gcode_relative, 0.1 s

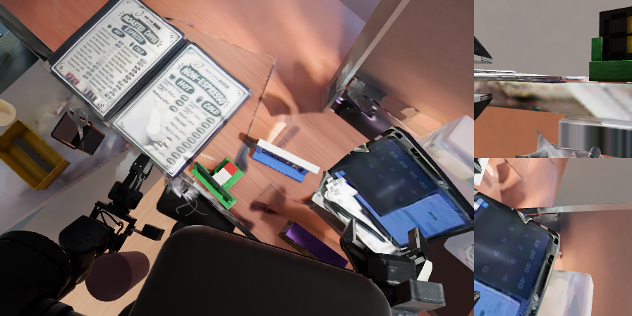R 253 -222 214, 94 17 -28, 17 -98 0, 107. L 239 302 2, 99 -15 -1, -1 0 -100, 32. Camera 154 28 853, 19 6 -98, 31 -95 0

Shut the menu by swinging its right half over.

T2 G91 G1 X4.3 Y-1.1 Z-0.2 A0.0 B0.0 C0.0 S27.6
